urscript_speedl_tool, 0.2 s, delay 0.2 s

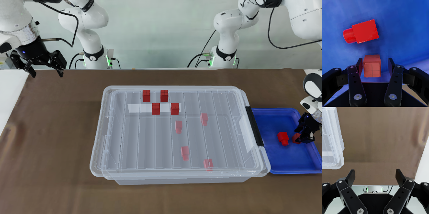R -370 532 519, -1 100 8, -100 -1 -4, 88. L 651 849 474, 0 100 2, 29 -2 96, 51. Camera 886, 2 80 59, 100 -3 0

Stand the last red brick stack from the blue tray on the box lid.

speedl(in_tool([0.000, 0.000, 0.000, 0.00, 0.00, 0.00]), a=5) # right
rq_move(0) # right
speedl(in_tool([0.001, 0.003, 0.018, 0.00, 0.00, 0.00]), a=5) # left
rq_move(106) # left
